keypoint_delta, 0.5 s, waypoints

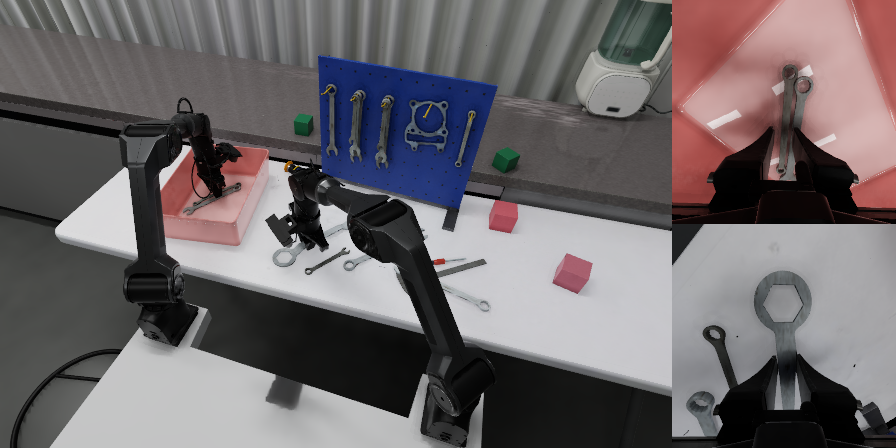R -75 747 663, -7 99 12, -56 -14 82, 22. L -355 742 863, 2 100 -1, 63 -2 -78, 24. Camera 765, 0 72 70, 100 0 0

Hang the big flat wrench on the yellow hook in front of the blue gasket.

R546437482432486547469485515 L500500500497500504503500497
